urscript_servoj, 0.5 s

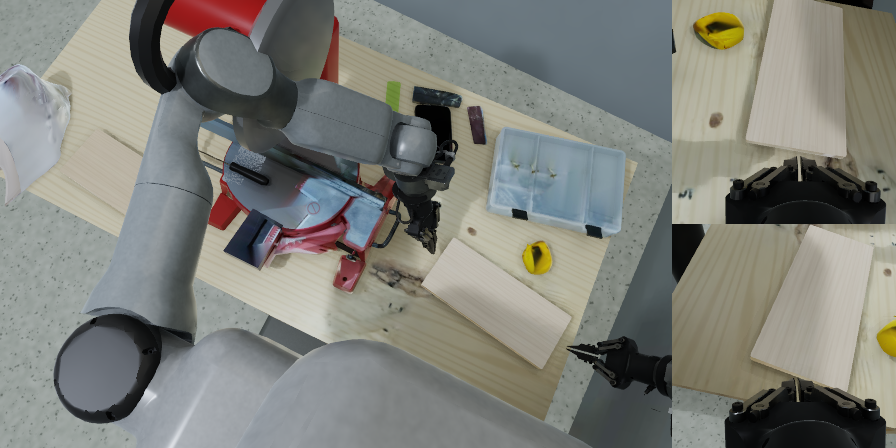R joints 33 1 -97 89 22 26 -57, 335 -390 48, 3 53 -85, 98 17 14, 6. L joints 150 73 -81 -80 -72 19 38, 398 -62 49, -26 -49 -84, -96 7 25, 6. Camera 100 19 1022, 25 13 -96, 44 -90 0
servoj([0.5730, 0.0188, -1.6997, 1.5464, 0.3809, 0.4523, -0.9898]) # right
rq_move(239) # right
servoj([2.6179, 1.2684, -1.4086, -1.3973, -1.2528, 0.3374, 0.6625]) # left
rq_move(238) # left

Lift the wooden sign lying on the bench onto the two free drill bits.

servoj([0.6271, -0.0340, -1.6426, 1.5658, 0.4016, 0.4321, -1.1145]) # right
rq_move(152) # right
servoj([2.5496, 1.2366, -1.4193, -1.4474, -1.2632, 0.3645, 0.6914]) # left
rq_move(152) # left
